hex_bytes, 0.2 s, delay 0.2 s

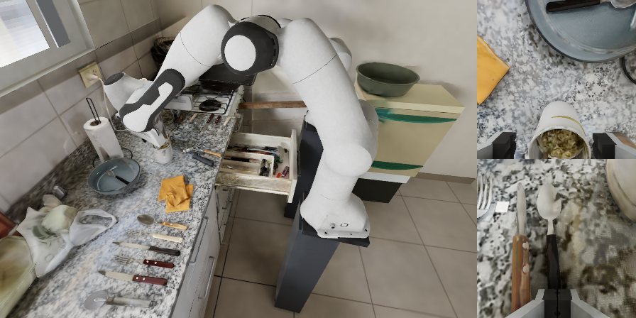R -344 677 1121, -2 96 -27, -98 3 18, 1. L -350 569 735, 11 98 14, -81 1 59, 63. Camera 694, 0 67 75, 100 0 0

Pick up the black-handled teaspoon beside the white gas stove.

8138007BC800800800F658008027FC8097FB806290
